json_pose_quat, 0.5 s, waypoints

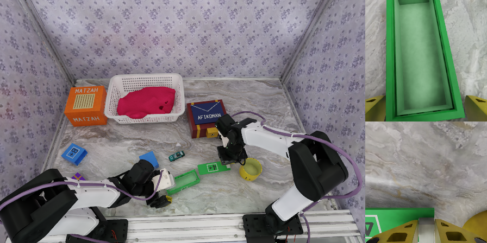R 235 -180 41, 0 0 -100, 14 -99 0, 13. L 139 70 13, 16 -67 -72, -97 -25 1, 69. Camera -122 35 848, 57 -4 -82, -4 -100 2
{"right": {"position": [0.235, -0.180, 0.041], "rotation": [0.002, -0.997, -0.073, 0.001], "gripper": 0.013}, "left": {"position": [0.139, 0.070, 0.013], "rotation": [0.233, 0.735, -0.567, 0.290], "gripper": 0.069}}

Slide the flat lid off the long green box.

{"right": {"position": [0.202, -0.155, 0.025], "rotation": [0.006, -0.941, 0.339, 0.001], "gripper": 0.000}, "left": {"position": [0.130, 0.091, 0.034], "rotation": [0.232, 0.738, -0.571, 0.276]}}
